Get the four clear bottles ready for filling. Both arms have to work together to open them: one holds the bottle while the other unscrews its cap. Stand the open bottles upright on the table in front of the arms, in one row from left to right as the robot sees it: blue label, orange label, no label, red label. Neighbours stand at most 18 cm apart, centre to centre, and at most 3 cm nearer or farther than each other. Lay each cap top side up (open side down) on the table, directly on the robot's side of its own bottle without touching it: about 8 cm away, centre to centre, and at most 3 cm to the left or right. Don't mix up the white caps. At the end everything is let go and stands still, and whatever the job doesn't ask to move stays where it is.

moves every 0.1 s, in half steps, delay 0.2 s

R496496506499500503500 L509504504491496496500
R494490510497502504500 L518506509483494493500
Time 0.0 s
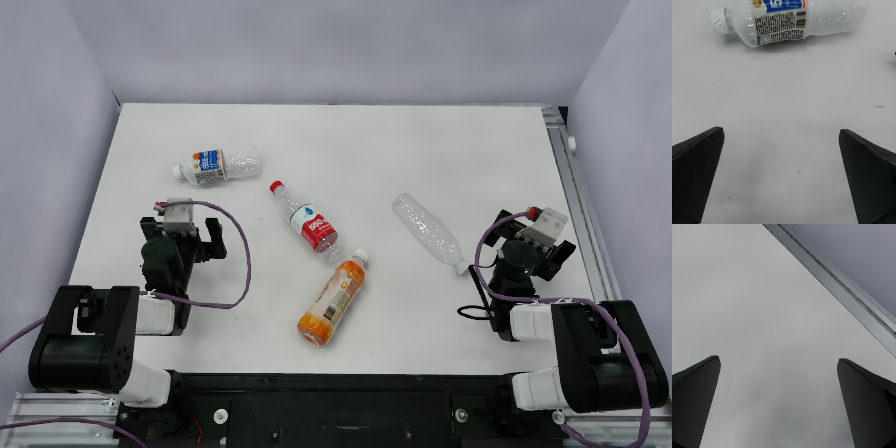C559 R598714375552516584585502447092 L426718381504521598600499497092

R487480520495502507500 L533506517471490487500
R482462531496502511500 L546494529469486482500
R478444540498504514500 L554490531463480480500
R478446538495508516500 L555502522454476478500
R478454531488510517500 L560510513447474479500
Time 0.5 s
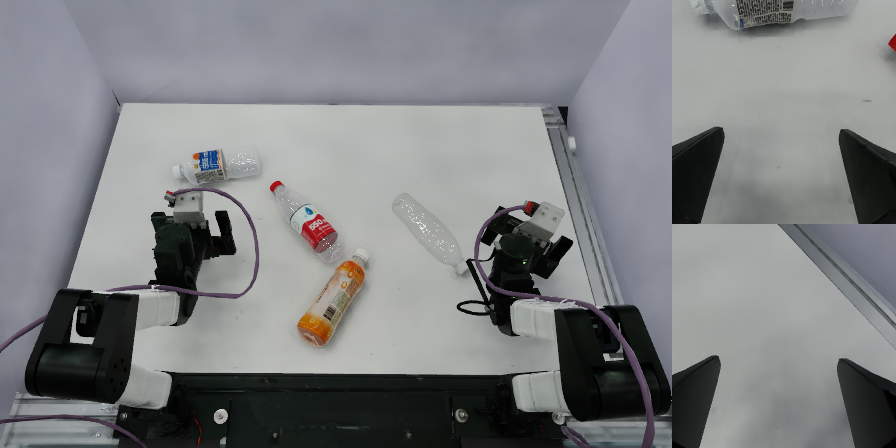C559 R596712378551522583585502448092 L434719384503535594600493500092

R478458527484510517500 L562514507443472479500
R478454524484512517500 L565520501439472481500
R478450522484512517500 L568524493437472482500
R477448521482512518500 L570518488438472484500
R476452519479512517500 L573514486438470484500
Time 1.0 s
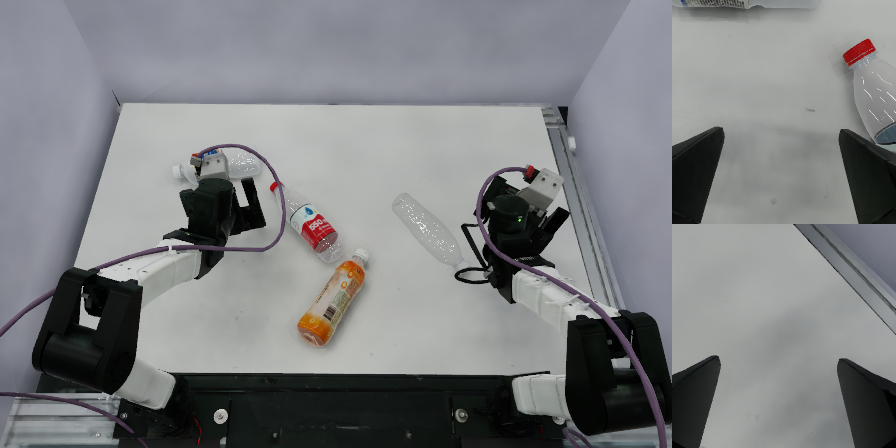C559 R590703385549533581584507446092 L449718390500560580597482514092

R476458514478514518500 L574508483438470484500
R475462512477512516500 L575506481439470486500
R473462509477512516500 L572506473439472486500
R475460508477512516500 L573506468438474484500
R483474502483510511500 L548506463452480488500
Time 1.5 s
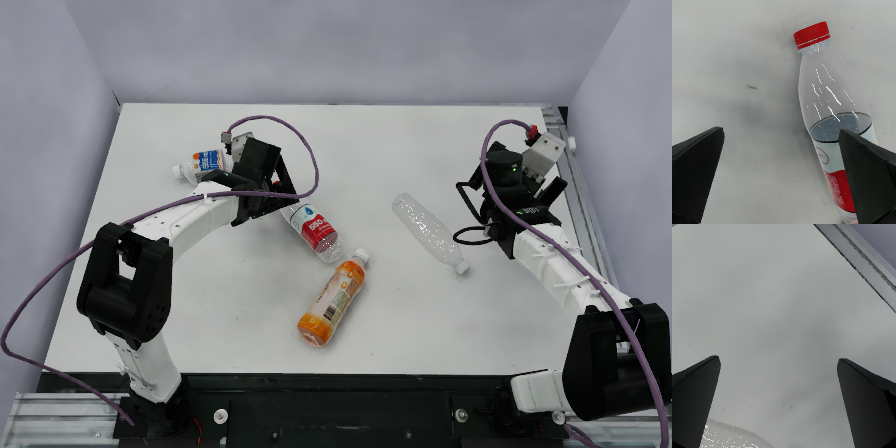C559 R585693391548546575581510442092 L465717394498582558592480533092

R482478500485508510500 L545506460454482487500
R483482497485506510500 L541504457454482489500
R480474505487506511500 L545498469458484487500
R479468508492506511500 L547498472461486488500
R481472503494504510500 L538500463462488490500
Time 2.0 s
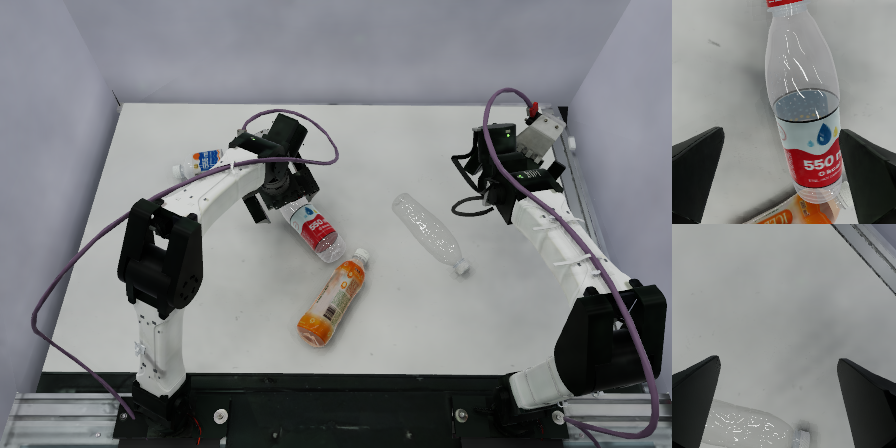C559 R582688394547556568578509438092 L475717394500593537586482547092

R483478502493504508500 L531498464464488491500
R484480504495502507500 L528496466469490491500
R487482504498502505500 L520496468474492493500
R487482504498502505500 L519496471477492494500
R487478504 L521496474477492494500
